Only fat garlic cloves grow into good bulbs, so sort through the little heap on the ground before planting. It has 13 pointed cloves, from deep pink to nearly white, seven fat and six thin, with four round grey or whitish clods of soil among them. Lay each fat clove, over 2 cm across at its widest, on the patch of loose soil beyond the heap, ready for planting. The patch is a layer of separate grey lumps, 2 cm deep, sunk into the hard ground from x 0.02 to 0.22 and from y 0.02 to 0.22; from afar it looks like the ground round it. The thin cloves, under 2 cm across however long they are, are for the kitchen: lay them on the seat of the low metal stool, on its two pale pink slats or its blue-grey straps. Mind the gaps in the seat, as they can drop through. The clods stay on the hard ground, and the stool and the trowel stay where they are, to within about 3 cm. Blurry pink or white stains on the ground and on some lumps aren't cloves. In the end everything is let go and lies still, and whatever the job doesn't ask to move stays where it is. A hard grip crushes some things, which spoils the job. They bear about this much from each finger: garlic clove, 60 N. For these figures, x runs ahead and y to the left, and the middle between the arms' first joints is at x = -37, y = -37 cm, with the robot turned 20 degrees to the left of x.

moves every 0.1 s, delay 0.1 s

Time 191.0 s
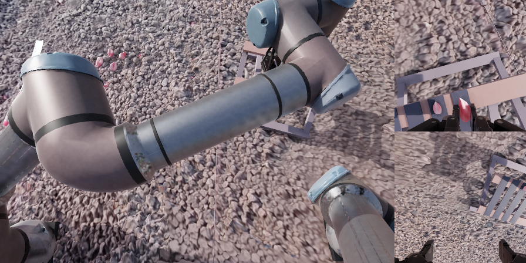C570 R632589335496588547400499494087 L562650343500600500414500552016

L501502499
L500502499
L500502500
hold
hold
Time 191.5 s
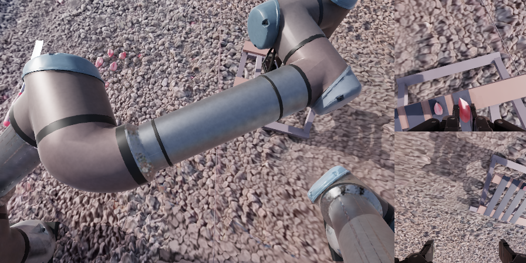C570 R632589335496588547400499494087 L562650343499600500414499552016

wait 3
L500504500
L500509500
L500512500
L500514500
L500511500
L500509500
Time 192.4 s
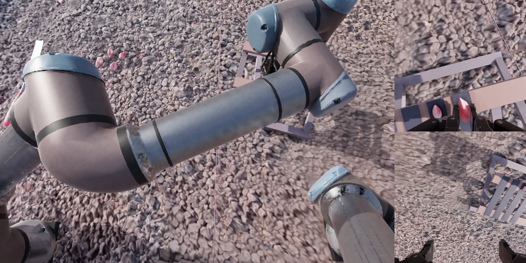C570 R632589335496588547400499494087 L562654343499600500414499552016

L500507500
L500505500
L500503500
L500501500500500499514
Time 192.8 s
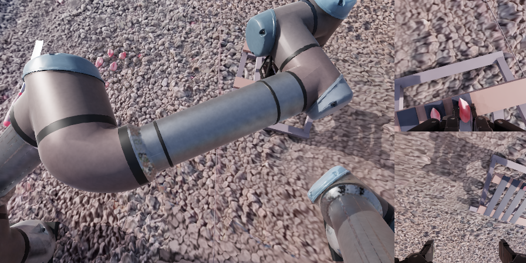C570 R632589335496588547400499494087 L562656343499600500414499552016

L500499500500500499508
L500497500500500499508
L500495500500500499508
L499490500500500500506
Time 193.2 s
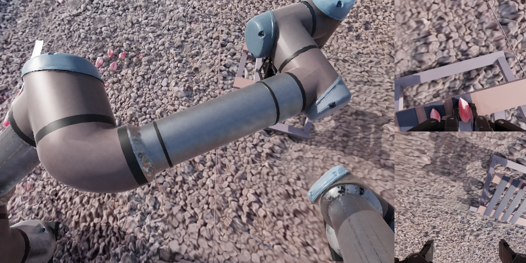C570 R632589335496588547400499494087 L562656343500600500414500552027

L500485501
L500480501
L500477501
L500482501500500500515
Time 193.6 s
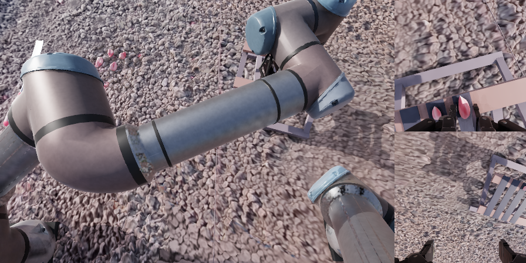C570 R632589335496588547400499494087 L562652343500600500414500552024

L500487501500500500515
L500492501500500500515
L500496501500500500515
L500498500500500500506
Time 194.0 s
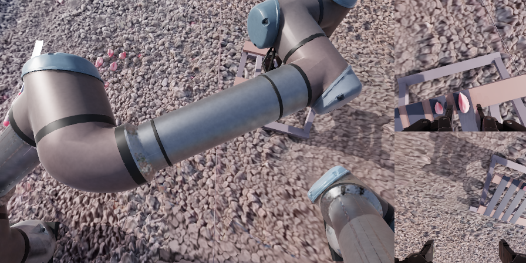C570 R632589335496588547400499494087 L562649343500600500414500552039

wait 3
L498501502
L493501506500498500500
L484501513500496500500
L473500520500494500500
L460497528500491500500
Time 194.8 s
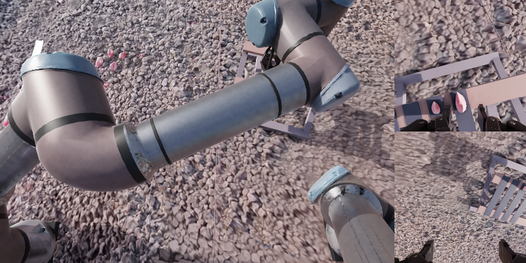C570 R632589335496588547400499494087 L560650345500600500413500550039

L447497534500488500500
L433499539500485500500
L420500542500483499500
L406502543500481499500
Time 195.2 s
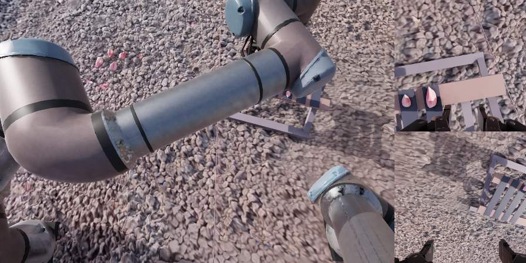C570 R632589335496588547400499494087 L547650353499600500409499541039

L393504541500479499500
L381507537500477500500
L370510530500476500500
L398508520500481500500
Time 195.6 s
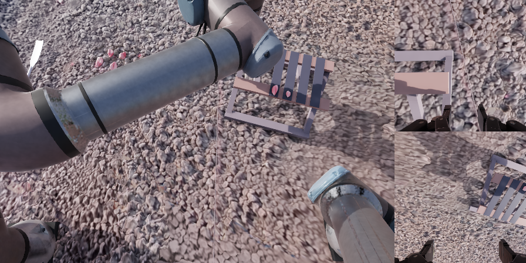C570 R632589335496588547400499494087 L521651363500600500403500524039

L392511514500481500500
L384513506500480500500
L369518499501478500500
L394514496501482500500
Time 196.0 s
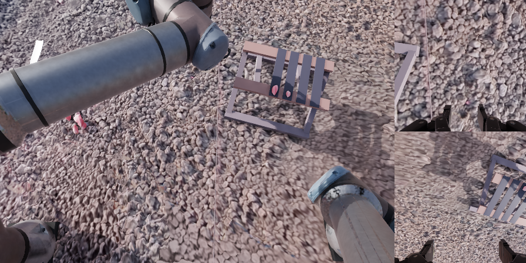C570 R632589335496588547400499494087 L493655366499600499400499508039

L387518489501481500500
L381521480500480500500
L370525471500478499500
L397520474500482499500
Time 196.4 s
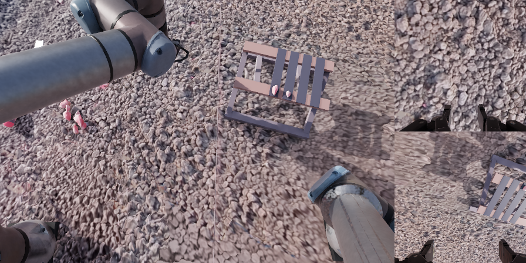C570 R632589335496588547400499494087 L465659363499600500400499491039

L395523466500482499500
L395525459500482500500
L389528451500480500500
L388530444500480500500
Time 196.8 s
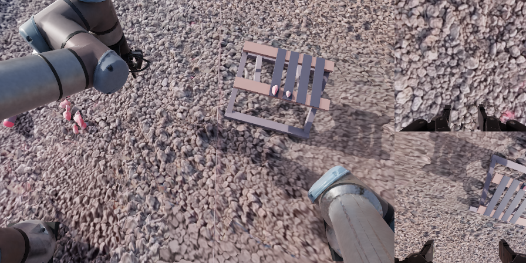C570 R632589335496588547400499494087 L439665354500600499403500476039

L394531441501480500500
L404530440501482500500
L416528443501484500500
L430524449500486500500
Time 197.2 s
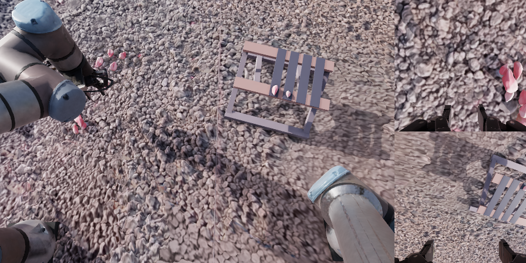C570 R632589335496588547400499494087 L414673340500600500408500461039

L445520458500489500500
L461514469500492500500
L475509479500495500500
L486505488
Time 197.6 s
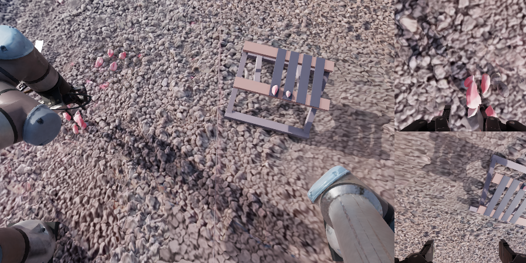C570 R632589335496588547400499494087 L402677331500600500412500453039

L493502493
L496501496
L498500498
hold
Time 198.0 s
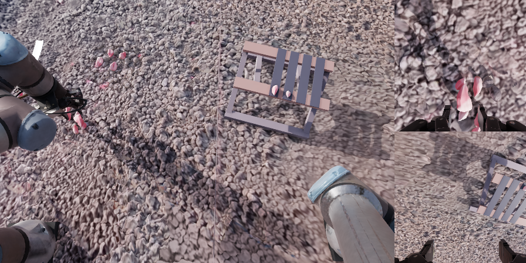C570 R632589335496588547400499494087 L400678329500600500412499452039

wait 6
L500503500
L500506501
L500509501
L500511501
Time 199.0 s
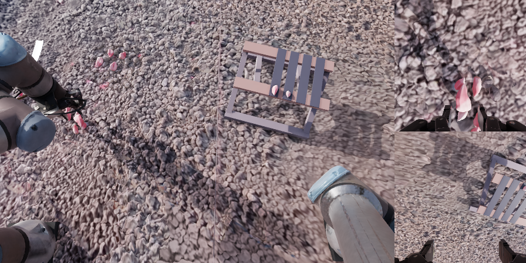C570 R632589335496588547400499494087 L400678329500600500412500452039

L500514500
L500517500
L499519500
L499521500
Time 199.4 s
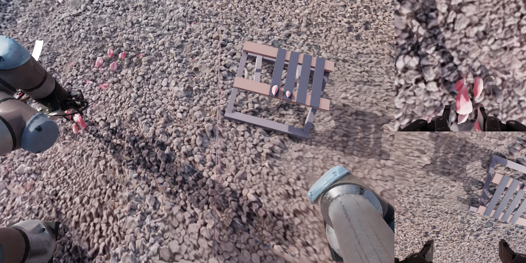C570 R632589335496588547400499494087 L400681329500600500412500452039

L499519500
L500516500
L500513500
L500510499
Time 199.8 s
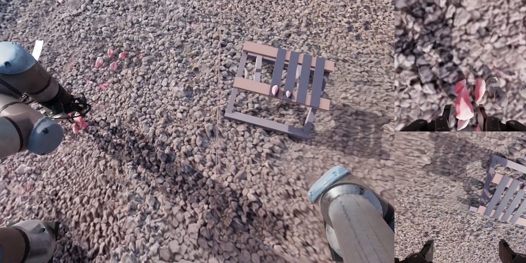C570 R632589335496588547400499494087 L400686329500600500412500452039

L500507499
L500505499
L500503499500500500461
L500502500500500500461
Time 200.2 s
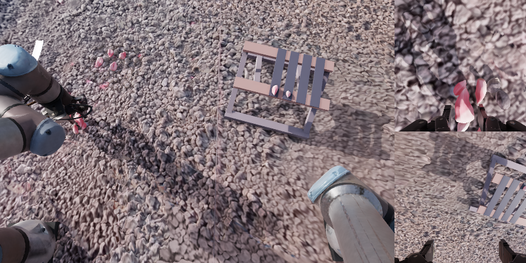C570 R632589335496588547400499494087 L400687329500600500412500452039

L500502500500500500461
hold
L500501500500500500472
L500500500500500500475
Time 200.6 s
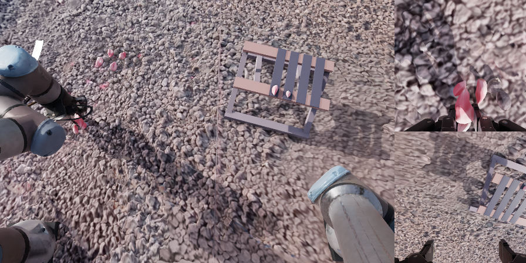C570 R632589335496588547400499494087 L400687329500600500412500452026

L500500499500500500475
L500500499500500500475
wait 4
L500497499
L500493499
L499489499
L500485500
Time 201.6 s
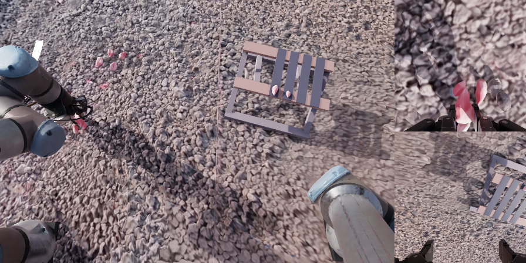C570 R632589335496588547400499494087 L400687329500600500412500452026

L500481502
L501480502
L500479502
L500479502
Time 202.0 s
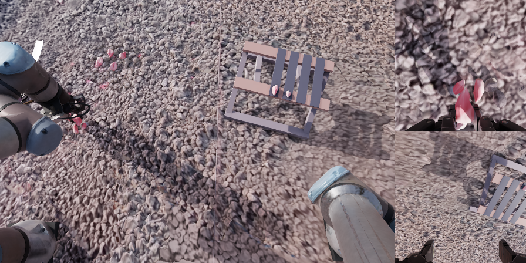C570 R632589335496588547400499494087 L400683329500600500412500452026

L500479501
L500479501
L500483501
L500488501
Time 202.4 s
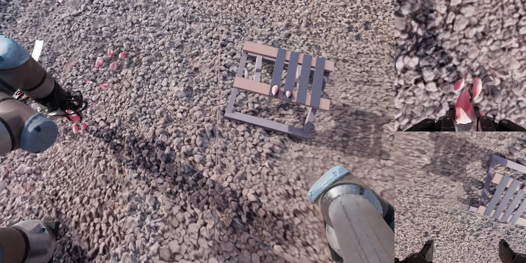C570 R632589335496588547400499494087 L400679329500600500412500452025

L500492501
L500495501
L501496502
L501497502
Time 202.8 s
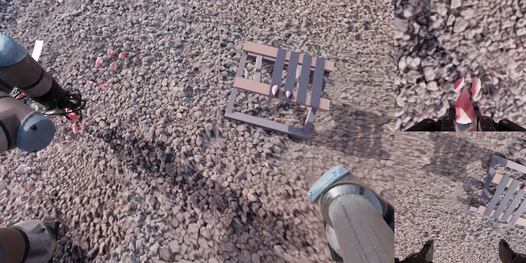C570 R632589335496588547400499494087 L400677329500600500412500452025

L500498502
L500498501
hold
hold
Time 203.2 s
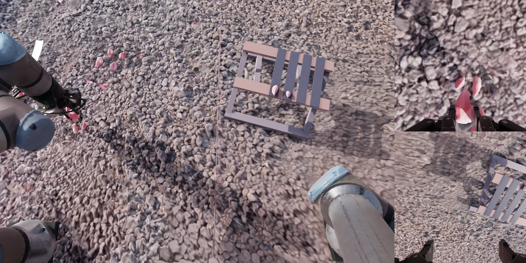C570 R632589335496588547400499494087 L400677329500600500412500452025

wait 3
L503500504500502500490
L511498518500505500490
L523495537500510500490
L536494559500515500490
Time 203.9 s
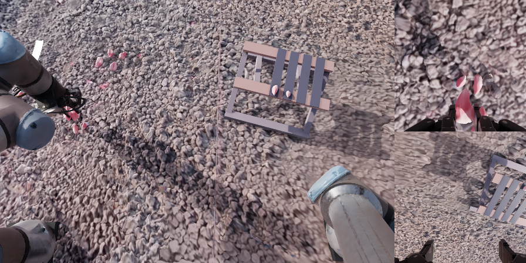C570 R632589335496588547400499494087 L401676332500600500411500454025

L549494580500520500490
L560497596500524500490
L567502605500527500490
L569508608500529500490
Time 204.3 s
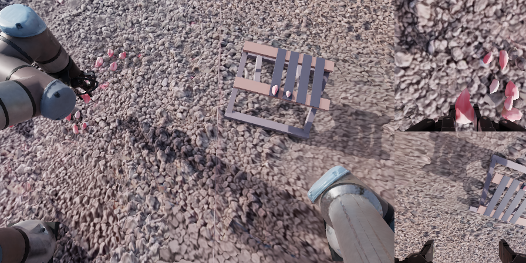C570 R632589335496588547400499494087 L413674352500600500405500469025

L568513604500529501490
L562517595499527501490
L553519579499523501490
L539517559499517500490
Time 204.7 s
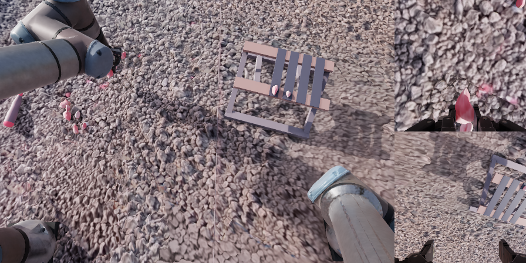C570 R632589335496588547400499494087 L429677377500600500400500492025

L526513538500511500490
L515509521500506500490
L508505510500503500490
L504503504
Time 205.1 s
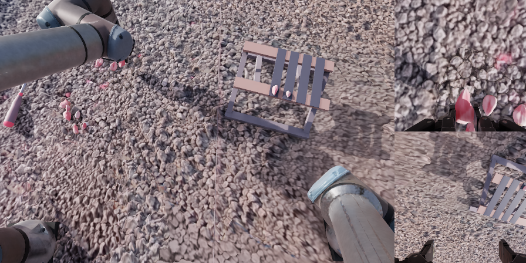C570 R632589335496588547400499494087 L434680386500600500400500501025

L502502502
L502502501
L501502500
hold
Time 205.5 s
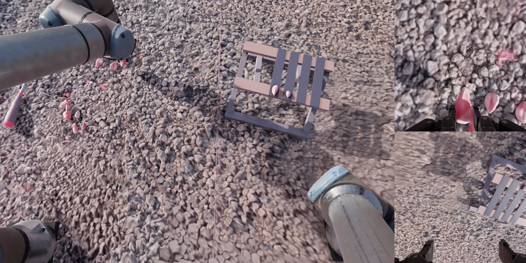C570 R632589335496588547400499494087 L435680386500600500400500502025

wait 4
L500505500
L500511500
L500516500
L500520499
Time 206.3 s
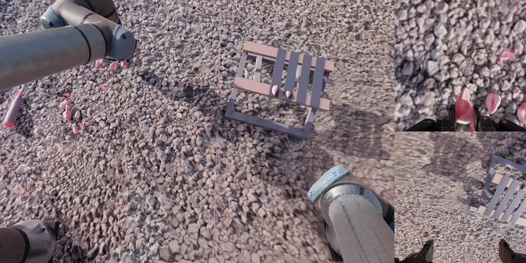C570 R632589335496588547400499494087 L435682386500600500400500502025

L500521499
L500521499
L500517500
L499513500
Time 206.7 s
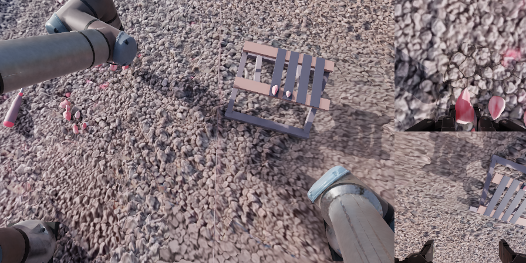C570 R632589335496588547400499494087 L435686386500600500400500502025

L499511500
L499508500
L499506500
L499504500500500500514
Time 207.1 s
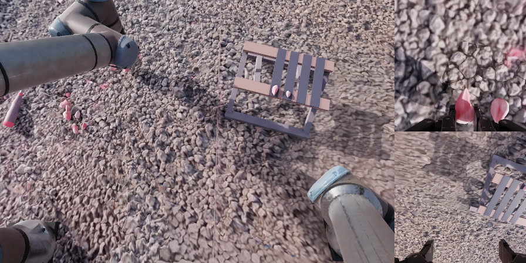C570 R632589335496588547400499494087 L435689386500600500400500502025

L499502500500500500511
L500500500500500500511
L500498500500500500511
L500492500500500500510
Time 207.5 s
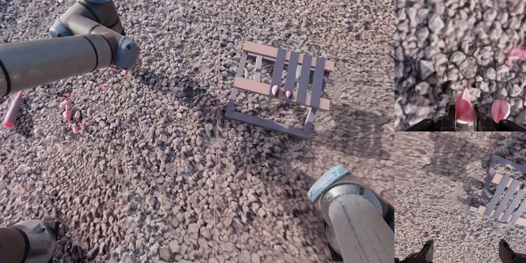C570 R632589335496588547400499494087 L435689386500600500400500502038

L500486500
L500481500
L500476501
L500474501
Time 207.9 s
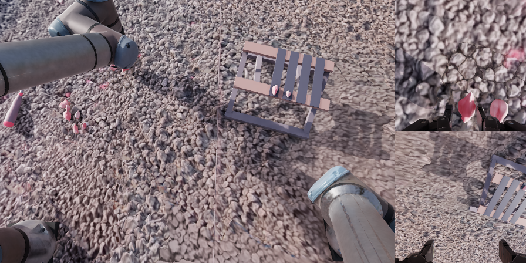C570 R632589335496588547400499494087 L435687386500600500400500502036

L500474501
L501479501
L501484502
L501489502
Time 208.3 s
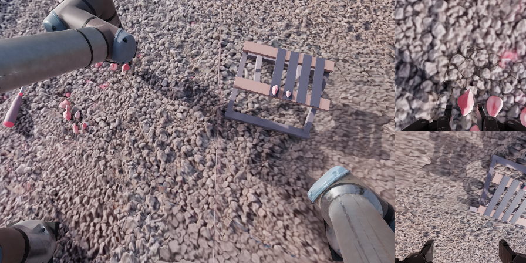C570 R632589335496588547400499494087 L435683386500600500400500502036

L501492502
L501494501
L500495501
L500495501
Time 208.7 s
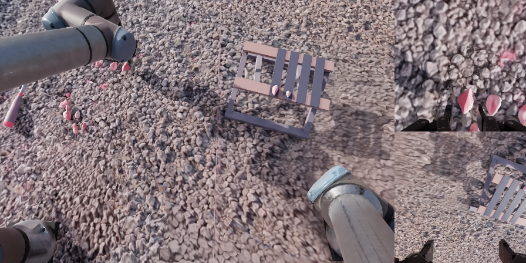C570 R632589335496588547400499494087 L435682386500600500400500502036

L500497501
L500498501
hold
hold
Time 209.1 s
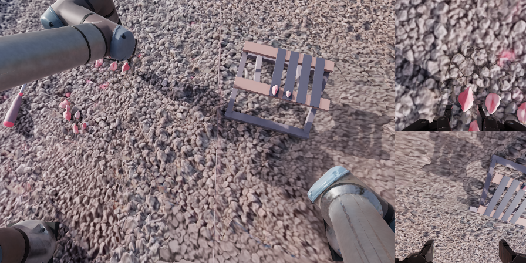C570 R632589335496588547400499494087 L435680386500600500400500502036

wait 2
L498500495500501500500
L494496482500503500500
L486492462500506500500
L477488439500510500500
L468487417500514500500
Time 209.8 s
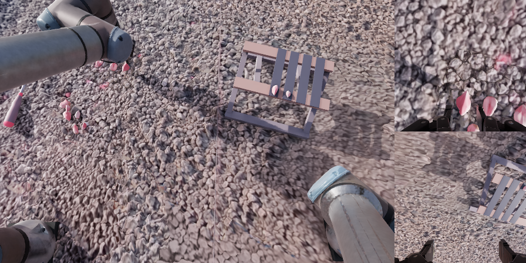C570 R632589335496588547400499494087 L433679381500600500400500505036

L458488398500517500500
L450492385500519500500
L459496408500515500500
L456501405500515500500
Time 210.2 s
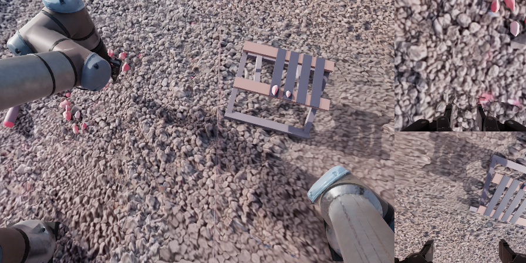C570 R632589335496588547400499494087 L423676357500600500402500519036

L454507406500515500500
L452511405500515500500
L454513413500513500500
L463512431500510501500
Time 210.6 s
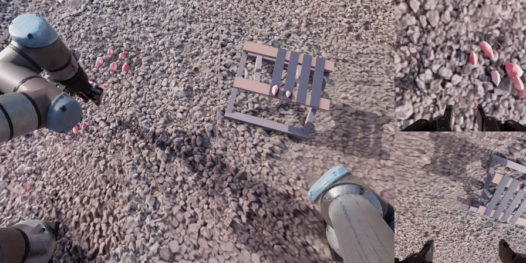C570 R632589335496588547400499494087 L413677335500600500405500530036

L475509453500507501500
L485507472500504501500
L492504485
L496503492
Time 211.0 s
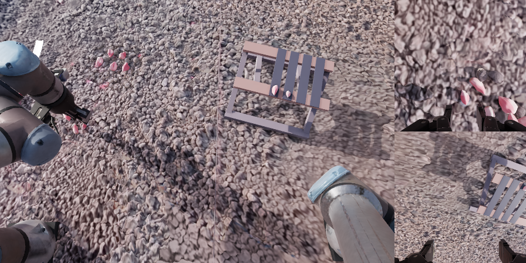C570 R632589335496588547400499494087 L407679324500600500407500535036

L499502496
L500501498
hold
hold
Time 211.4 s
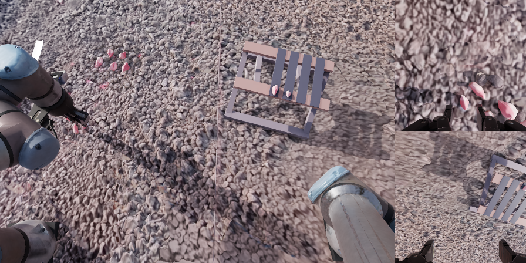C570 R632589335496588547400499494087 L407679323500600500407499536036

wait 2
L499504500499500500490
L499508501499500500490
L499513501499500500490
L499516501
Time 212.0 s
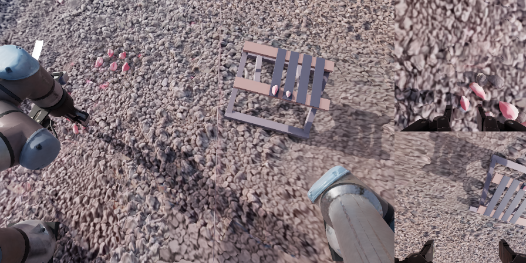C570 R632589335496588547400499494087 L407680323500600500407500536030

L499518500
L499519500
L499517500
L499515500
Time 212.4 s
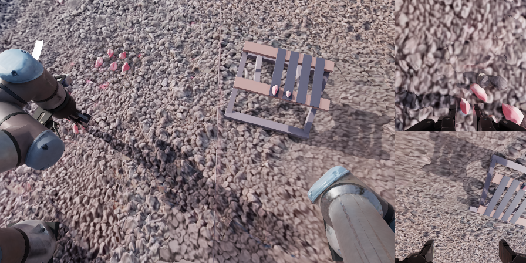C570 R632589335496588547400499494087 L407685323500600500407500536026

L500512500
L500509500
L500507500
L500505500
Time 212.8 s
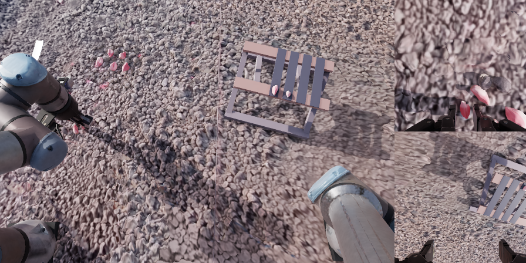C570 R632589335496588547400499494087 L407687323500600500407500536026

L500504500500500499474
L499502499500500499474
L499502499500500500474
L499501500
